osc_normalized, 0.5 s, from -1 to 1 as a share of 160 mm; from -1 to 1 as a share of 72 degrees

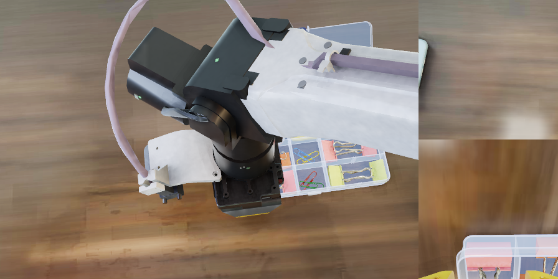R 228 -9 35, -1 -3 -100, 100 5 -1, 33. L 270 354 321, 48 -1 -88, -1 -100 1, 94. Camera 12 17 707, 37 1 -93, -7 -100 -4

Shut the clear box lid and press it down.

[0.163, -0.136, 0.414, 0.084, -0.014, -0.009, -0.06, 0.000, 0.000, 0.000, 0.000, 0.000, 0.000, -1.00]
